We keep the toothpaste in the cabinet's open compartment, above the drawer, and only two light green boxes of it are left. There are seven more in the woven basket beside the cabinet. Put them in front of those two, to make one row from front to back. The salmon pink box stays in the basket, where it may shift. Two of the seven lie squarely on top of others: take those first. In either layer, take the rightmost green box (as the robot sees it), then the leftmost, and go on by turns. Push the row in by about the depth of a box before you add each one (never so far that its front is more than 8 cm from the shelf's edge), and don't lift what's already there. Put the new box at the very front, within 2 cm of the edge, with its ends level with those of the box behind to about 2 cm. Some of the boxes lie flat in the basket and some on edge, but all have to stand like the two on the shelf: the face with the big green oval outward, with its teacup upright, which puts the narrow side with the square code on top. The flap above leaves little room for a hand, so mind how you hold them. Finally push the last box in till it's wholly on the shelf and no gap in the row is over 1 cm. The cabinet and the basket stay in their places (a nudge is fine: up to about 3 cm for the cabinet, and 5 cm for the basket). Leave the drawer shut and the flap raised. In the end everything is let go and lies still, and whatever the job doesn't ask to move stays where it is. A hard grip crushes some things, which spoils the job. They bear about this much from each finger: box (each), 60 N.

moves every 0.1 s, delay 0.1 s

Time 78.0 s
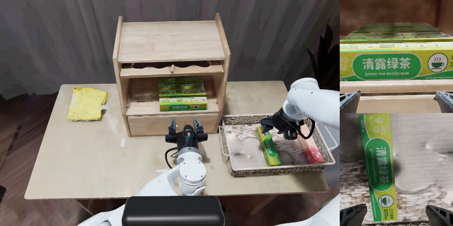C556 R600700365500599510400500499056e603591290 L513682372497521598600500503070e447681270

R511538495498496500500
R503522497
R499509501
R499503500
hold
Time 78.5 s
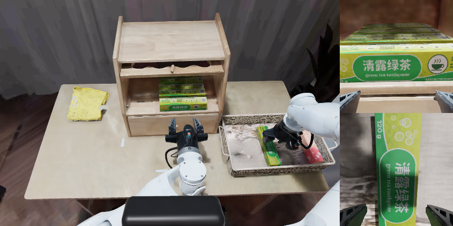C556 R605714363500600508400500494056e602600295 L513682372497521598600500503070e447681270

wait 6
R500503500
R500506501
R500508501
R500508502
R500505501
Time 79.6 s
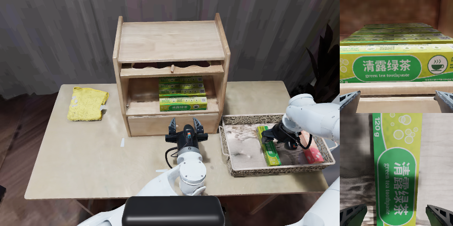C556 R605716364499600508400500493056e601601296 L513682372497521598600500503070e447681270

R500505501
R500506501e494499506
R500508500e493499507
R503507499
R502508499
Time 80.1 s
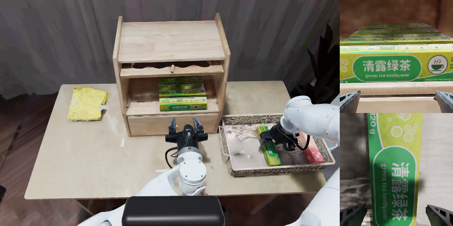C556 R604719364499600508400500493056e599602299 L513682372497521598600500503070e447681270

R501508500
R500508500
R500507501
R500505500501500500472
R500503500501500500472
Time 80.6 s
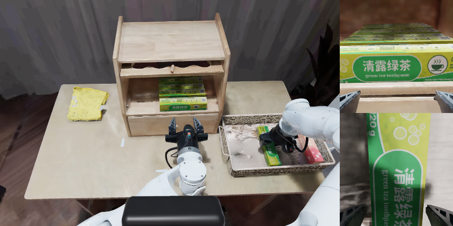C556 R605722364499600508400500493050e599604300 L513682372497521598600500503070e447681270

R500502499500500500485
R499501499500500500488
R499501499500500500488
R499501499500500500488
hold
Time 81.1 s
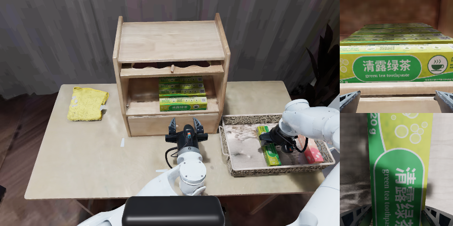C556 R605723364500600509400501493042e599604300 L513682372497521598600500503070e447681270

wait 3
R499497499 L500500503
R499492499 L500501507
R501472500 L499502518
R502454501 L498502527
R501440502 L497501534
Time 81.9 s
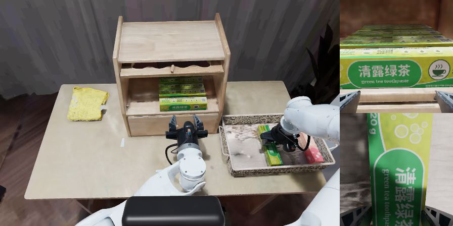C556 R605716363500600507400500493042e600599297 L513681376497521598600500503070e448680273

R499434499 L497501536
R494432496501503501490 L496502536
R489431494502506502490e498457474 L496502535
R475438494502511504490e488453479 L495502527
R469444493501516503490 L495502519
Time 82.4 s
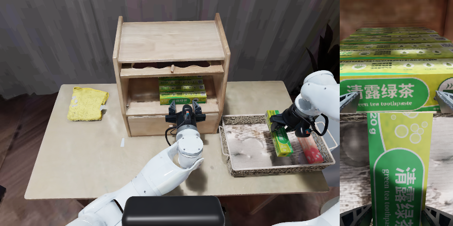C556 R600684361497600508400497501042e602581285 L513681393497520598600500503070e452676282

R456464495501521505490 L498502509
R448481499502525505490 L498502503
R443494496502527506490 L499502481
R441498496503528506490 L501502462
R440500496503529506490 L498502443500503500500
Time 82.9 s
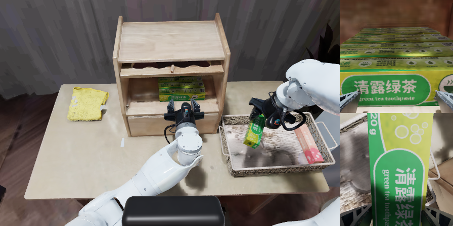C556 R574671360489598515413483546042e587562284 L512681392496520598600500504070e449675281

R438500497504528505490 L491500434500506500500
R436500502506527505490 L468499445499513499500
R435500505506527505490e481499513 L451494459500520499500
R435501509506527504490e479505521 L436490472501522500500
R433501511507527504490 L437489477500524499500
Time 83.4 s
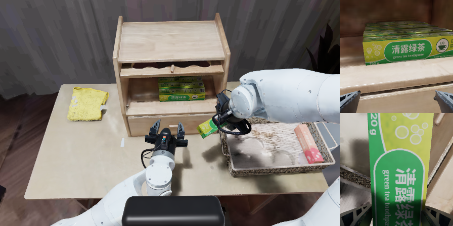C556 R543671363493595531453469583042e574558288 L496681366518521596598500481070e419674263

R437501512507524503490 L437489482501522500500
R444501513506521502490 L440491483501520501500
R457500514505516501490 L460496489500513501500
R467500513504512501490e477515519 L477499495500506501500
R481500510503507500490e485509511 L492502497
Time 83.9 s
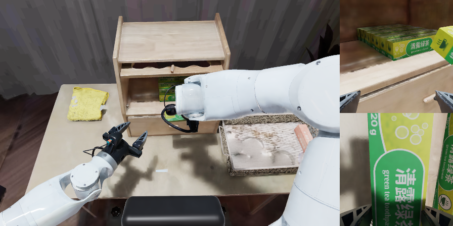C556 R517671369504590542491458590042e560563300 L471677358550520585586500449070e383642252

R489500506501503500490 L495503500
R497500503 L499501500
L498501500
L498501500
hold
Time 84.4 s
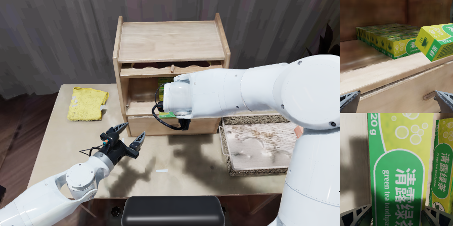C556 R513671371506590543495457590042e556565303 L469677358551520584586500448070e382639251

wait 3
R500500502502500500490
R500500504504500500490
R500504508510500501490
R500506515515500501490e497506505
R500511516518500501490e494512510
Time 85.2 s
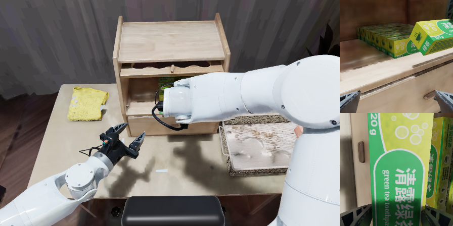C556 R512671376506584555496446584042e556567305 L469678358550520584586500449070e382639251

R500512518522499501490
R500517515521499501490
R500520514520500501490
R500520513519500501490
R501521511517500501490
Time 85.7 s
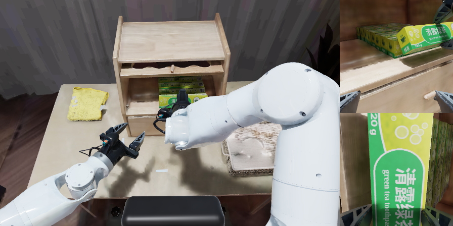C556 R512675387504555584497416555042e553579312 L469678358550520584586500449070e382639251

R501516507510500500490
R501511502504500500490
R500502502
hold
hold
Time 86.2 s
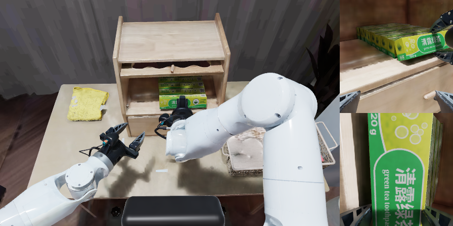C556 R512680390504542590498410542042e550589317 L469678358550520584586500449070e382639251

hold
R501501500500500500514
R501500500500500500511
R500499500500500500507
hold
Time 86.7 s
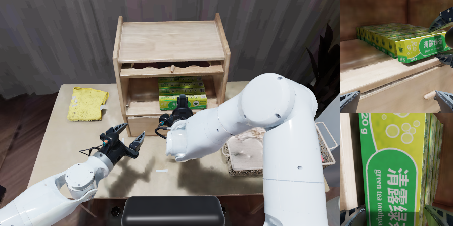C556 R512680390504542591498410542052e551589317 L469678358550520584586500449070e382639251

R501499491
R501498481
R502499470
R502498465
R506498464498500500500 L501500500
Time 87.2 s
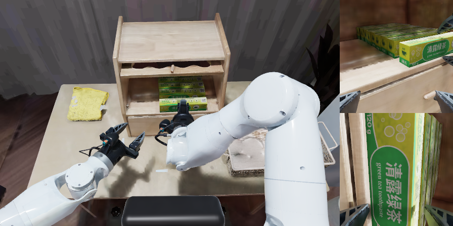C556 R513679381504542591498409542052e553587316 L469678358550520584586500449070e382639251

R510497466497501500500 L501500501
R529495476492503499500e530483490 L512501504500496500500
R544494484486504499500e545473481 L522502507500492500500
R562488489483506500500 L541501510500487499500
R570485488482507500500 L551502514501483499500
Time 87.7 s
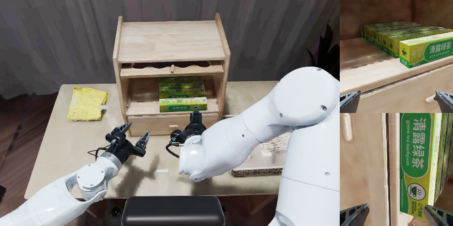C556 R526679368507556582499418557052e565580310 L474679361542521588590501457070e389649253

R575483488482508500500 L559502514500482498500
R575483488481508501500 L557505515499482499500
R574484489482509502500 L557504516500482500500
R572483491484509502500 L555506516500482501500
R556486494488507501500 L544505512500486500500
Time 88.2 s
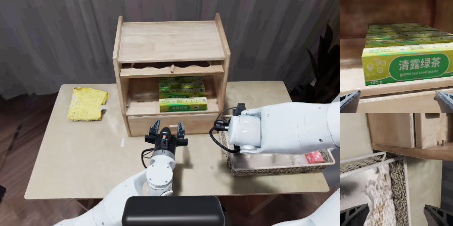C556 R562674359514583554508444583052e586563286 L502680369509520597600499491070e427678265

R541488498492505500500e509494479 L532505509500490501500
R520494499496502500500e507499489 L515504506500494501500
R507497501 L507501502
hold
L501497500
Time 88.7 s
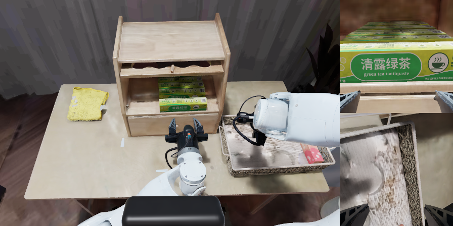C556 R576671358516588545513453588052e589560277 L513682372497521598600500503070e447681270

L500498500
L500498500
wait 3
L501499502
L500499505
L499501513
L498502520
L497501525
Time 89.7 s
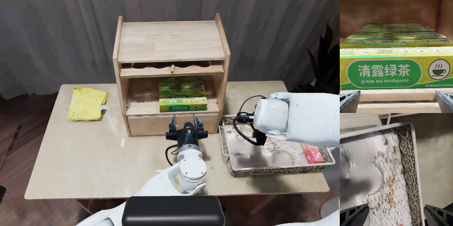C556 R576671358516588545513453587052e589560277 L513681375497520598600500503070e448680272

L497501526
L497502525
L498502523
L498502516
L498502510
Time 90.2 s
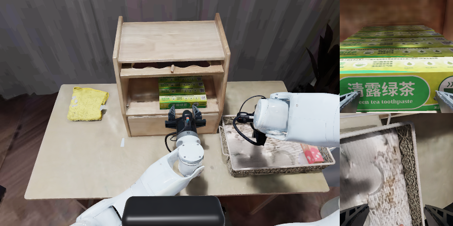C556 R576671358516588545513453587052e589560277 L512681387497520598600500503070e450677278

L499503504
L499502502
L499502501
L499502501
L499502501
L499502501
L499502500
L499502500
hold
L500501493
L500500487
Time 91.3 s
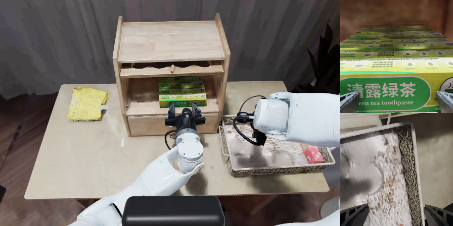C556 R576671358516588545513453587052e589560277 L512681388497520598600500504070e450677278

L503496469
L504492455
L506492449
L505492449
L505494463
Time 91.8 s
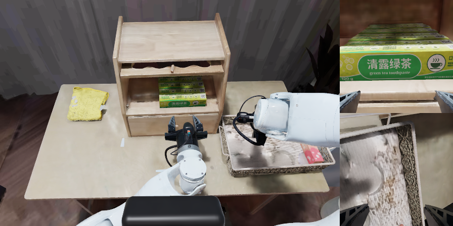C556 R576671358516588545513453587052e589560277 L512680370496521598600500504070e448681270

L504496476
L501496489
L501497495
L500497499
L500498499
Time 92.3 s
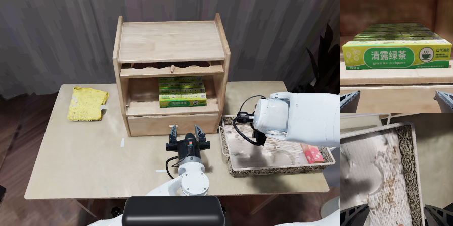C556 R576671358516588545513453587052e589560277 L513679362497521598600500504070e446682265

L500498499
L500498499
hold
hold
hold
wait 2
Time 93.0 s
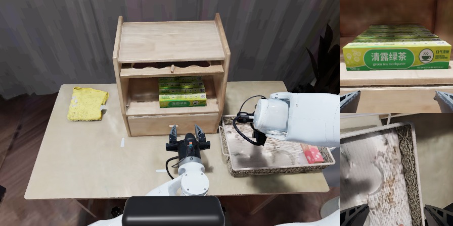C556 R576671358516588545513453587052e589560277 L513679362497520598600500504070e446682265

hold
hold
hold
hold
hold
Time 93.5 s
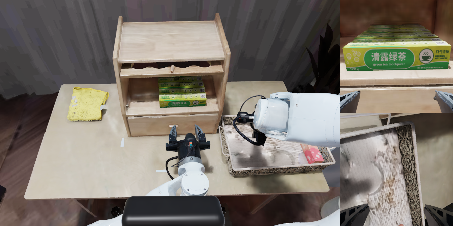C556 R576671358516588545513453587052e589560277 L513679362497520598600500504070e446682265

hold
hold
hold
hold
hold
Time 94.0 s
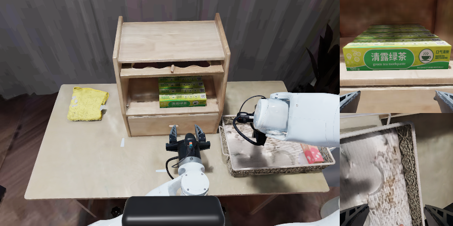C556 R576671358516588545513453587052e589560277 L513679362497520598600500504070e446682265

done
